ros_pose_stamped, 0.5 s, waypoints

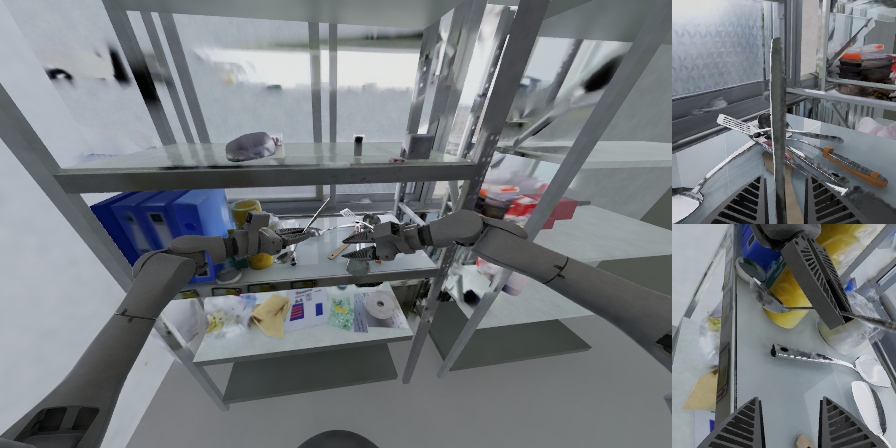R 554 -20 154, 40 78 -49, 81 -5 59, 41. L 630 131 168, 66 -71 -24, -73 -68 0, 27. Base. Camera 51 22 541, 87 -1 -50, 0 -100 1
right_pose: {position: {x: 0.5543, y: -0.0203, z: 0.1541}, orientation: {x: -0.525, y: -0.684, z: -0.499, w: 0.090}}
right_gripper: {position: 0.0411}
left_pose: {position: {x: 0.6297, y: 0.1308, z: 0.1677}, orientation: {x: 0.723, y: -0.314, z: 0.564, w: 0.247}}
left_gripper: {position: 0.0268}
base: {forward: 0.0000, left: 0.0000, turn_left: 0.000}

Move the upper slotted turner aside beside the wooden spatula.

right_pose: {position: {x: 0.7155, y: -0.0955, z: 0.1530}, orientation: {x: -0.645, y: -0.547, z: -0.532, w: 0.037}}
right_gripper: {position: 0.0425}
left_pose: {position: {x: 0.6295, y: 0.1306, z: 0.1677}, orientation: {x: 0.723, y: -0.313, z: 0.563, w: 0.247}}
left_gripper: {position: 0.0000}
base: {forward: -0.0001, left: 0.0000, turn_left: 0.000}
